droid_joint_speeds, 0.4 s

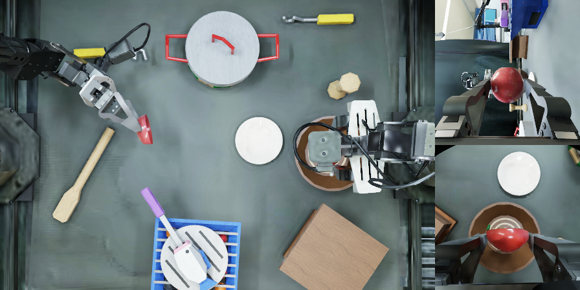R joints -7 -29 50 4 52 -10, 11 -226 115, -2 28 -96, 100 4 -1, 57. L joints 50 25 52 -94 89 77, 51 140 101, -60 -80 1, -1 -1 -100, 50. Camera -2 -3 844, 3 -1 -100, 0 -100 1

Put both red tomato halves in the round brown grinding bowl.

[0.11, -0.20, 0.26, -0.08, 0.06, 0.20, 0.75, 0.00, 0.00, 0.00, 0.00, 0.00, 0.00, 0.83]
